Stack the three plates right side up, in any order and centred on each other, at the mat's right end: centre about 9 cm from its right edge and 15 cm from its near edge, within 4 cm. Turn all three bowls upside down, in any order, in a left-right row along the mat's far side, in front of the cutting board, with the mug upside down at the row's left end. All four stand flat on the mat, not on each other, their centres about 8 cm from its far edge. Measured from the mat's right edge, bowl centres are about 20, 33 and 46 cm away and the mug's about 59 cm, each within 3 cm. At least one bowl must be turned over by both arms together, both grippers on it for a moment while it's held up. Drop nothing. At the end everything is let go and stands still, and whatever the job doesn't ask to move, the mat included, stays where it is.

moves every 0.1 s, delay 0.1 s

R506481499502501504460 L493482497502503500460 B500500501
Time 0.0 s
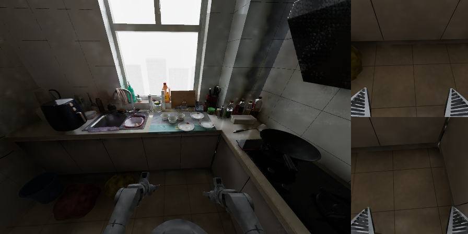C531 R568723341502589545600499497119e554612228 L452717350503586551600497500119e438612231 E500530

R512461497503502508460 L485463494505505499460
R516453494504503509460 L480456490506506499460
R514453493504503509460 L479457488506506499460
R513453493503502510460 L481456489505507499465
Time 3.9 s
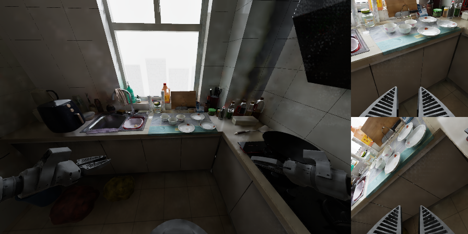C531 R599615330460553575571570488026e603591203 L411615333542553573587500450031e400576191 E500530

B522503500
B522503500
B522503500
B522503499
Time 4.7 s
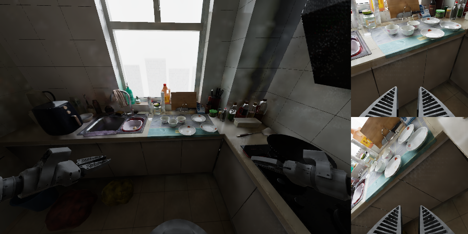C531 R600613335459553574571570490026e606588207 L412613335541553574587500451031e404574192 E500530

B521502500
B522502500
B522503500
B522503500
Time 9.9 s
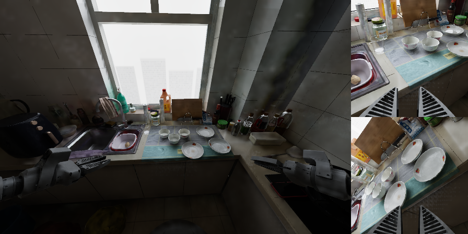C530 R601612333460553575571570489026e605587206 L413612336542553573587500450031e402573193 E500530

B522503500
B522503500
B522503499
B522503499
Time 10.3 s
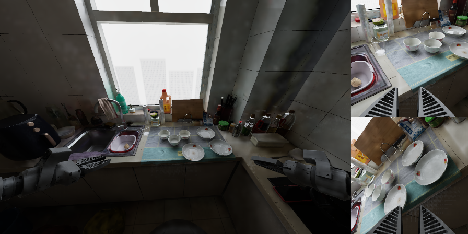C531 R601615336459553574571570490026e608590208 L413615335541553574588500452031e405576192 E500530

B522503500
B521503500
B521503500
B521503500
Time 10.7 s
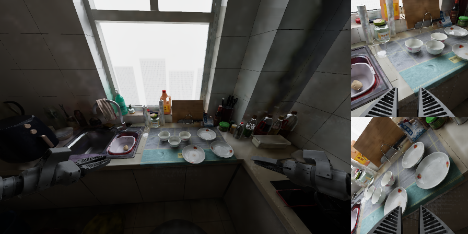C530 R600612335459553574571570489026e606587208 L412612336541553574587500451031e403573193 E500530

B522503500
B522503500
B522503500
B522503499
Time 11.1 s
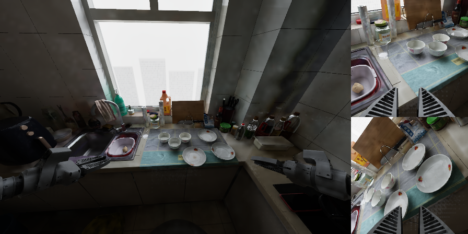C530 R599613335459553574571570490026e606588207 L411613334541553574588500452031e404574191 E500530

B522503499
B522503499
B522503500
B522502500
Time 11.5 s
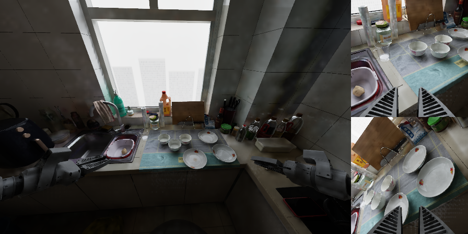C530 R598612337459553574571570490026e605587209 L410612336541553574588500452031e402573193 E500530

B522502500
B522502500
B522503500
B522503500
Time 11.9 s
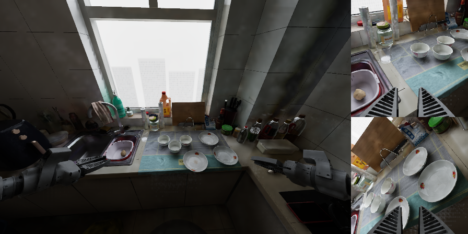C530 R602613336459553574571570490026e608588208 L414613336541553574587500451031e405574193 E500530

B522503499
B522503500
B522503500
B522503500
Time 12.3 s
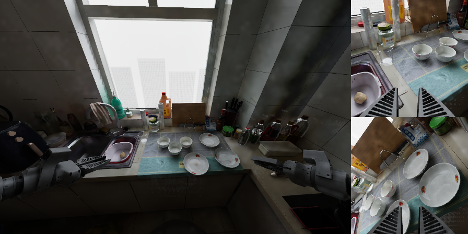C530 R598610334459553574571570489026e603585206 L410610334541553574587500451031e401571192 E500530

B521503499
B521503499
B521503500
B522503500
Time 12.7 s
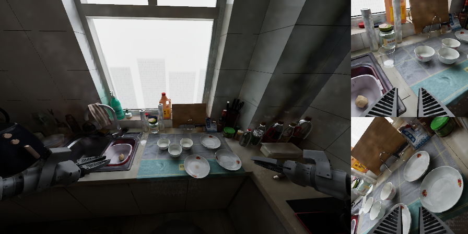C531 R601616338459553574571570490026e607591210 L413616338541553574587500451031e405577195 E500530

B522503500
B522503500
B522503500
B522503500
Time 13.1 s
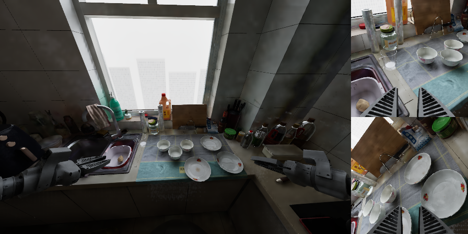C531 R602615331460553575571570489026e607590204 L414614333542553574587500451031e404575190 E500530

B522503499
B522503499
B522503500
B522503500
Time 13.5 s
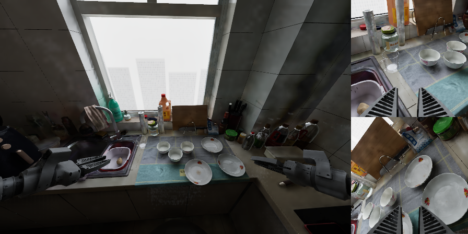C530 R601613334459553574571570489026e607588207 L413613334541553574587500451031e404574191 E500530

B522503500
B522503500
B522503500
B522502500
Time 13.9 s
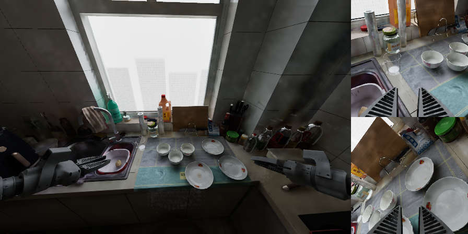C531 R600613336459553574571570489026e605588208 L412613336541553574587500451031e403574194 E500530

B522502499
B522502500
B522503500
B521503499
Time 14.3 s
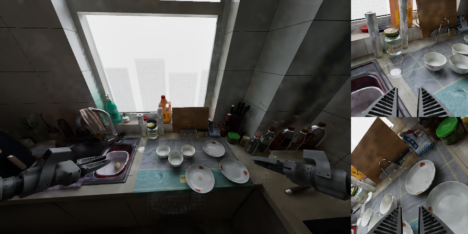C530 R599614333459553574571570489026e605589206 L411614334541553574587500451031e403575191 E500530

B516503499
B511502500
B507502500
hold
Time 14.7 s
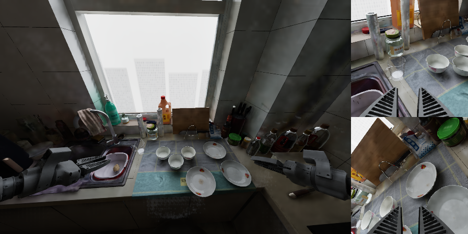C531 R602612334459553574571570490026e609587206 L414612332541553574588500452031e406573189 E500530

hold
hold
hold
hold
E500600
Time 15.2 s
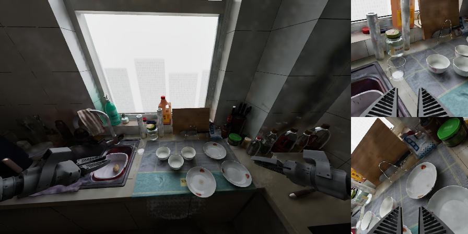C531 R602612333459553574571570490026e609587206 L414612332541553574588500452031e406573189 E500532

E500600
E500561
E500515
hold
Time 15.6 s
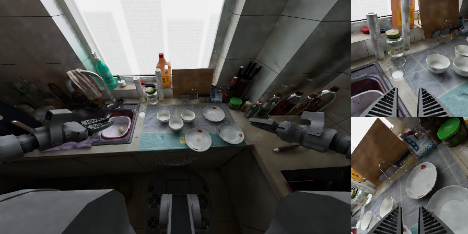C549 R601604338459553574571570489026e607580210 L413604338541553574587500451031e405565195 E500549

hold
R501505501500502501500e495502497
R505517502498509505500e484506489
R509535500494518509500e470510479
R512549493491526514500e456511470
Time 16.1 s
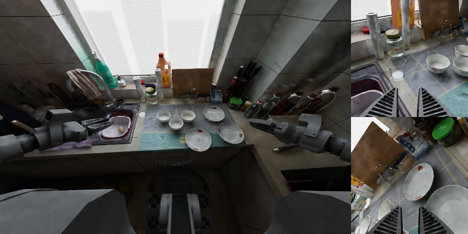C549 R603609339463553576567572482026e603581208 L413604338541553574587500451031e405565195 E500549

R512560482487531517500e447509466
R508566470484532519500e443504468
R501563463483530520500e446500473
R495552463484524518500e456497479
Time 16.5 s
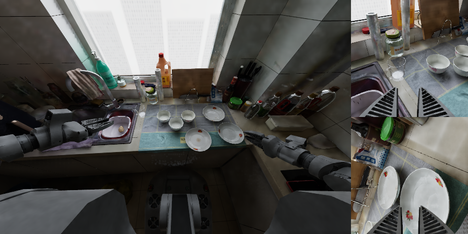C549 R606633331481561577535577447026e585584197 L413604338541553574587500451031e405565195 E500549

R494533473489515512500e471497488
R497514487496507505500e486498494
R499503496
hold
